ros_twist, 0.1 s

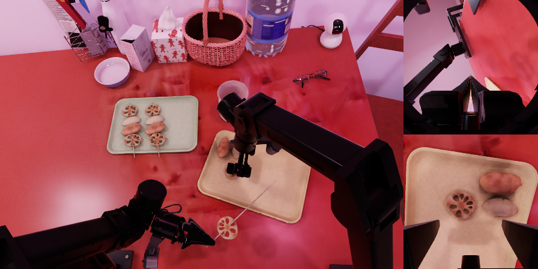R 321 -25 73, 1 11 -99, 99 -15 0, 85. L 88 42 97, -25 -92 -31, 37 20 -91, 1. Camera 2 -4 778, 48 11 -87, 7 -99 -9

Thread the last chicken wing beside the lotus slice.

right_twist: {linear: {x: 0.021, y: -0.011, z: -0.022}, angular: {x: 0.00, y: 0.00, z: -0.13}}
right_gripper: {position: 0.086}
left_twist: {linear: {x: 0.000, y: 0.000, z: 0.000}, angular: {x: 0.00, y: 0.00, z: 0.00}}
left_gripper: {position: 0.000}
